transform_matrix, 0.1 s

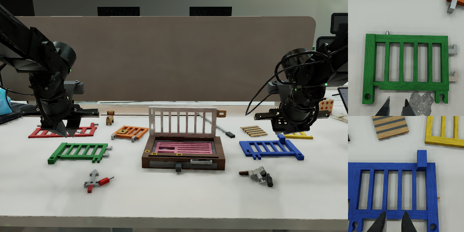R 456 -256 68, 65 -1 -76, 1 -100 2, 18. L 428 268 74, 51 2 -86, 2 -100 -2, 14. Camera -228 17 343, 95 0 -32, 0 -100 0
right matrix: 0.763 0.011 0.646 0.456 0.020 -1.000 -0.008 -0.256 0.646 0.019 -0.763 0.068; gripper: 0.018
left matrix: 0.860 0.022 0.509 0.428 0.012 -1.000 0.024 0.268 0.509 -0.015 -0.860 0.074; gripper: 0.014

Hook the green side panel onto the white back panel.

right matrix: 0.764 0.011 0.646 0.456 0.020 -1.000 -0.007 -0.256 0.645 0.019 -0.764 0.068; gripper: 0.017
left matrix: 0.861 0.021 0.509 0.441 0.010 -1.000 0.025 0.268 0.509 -0.017 -0.860 0.053; gripper: 0.013
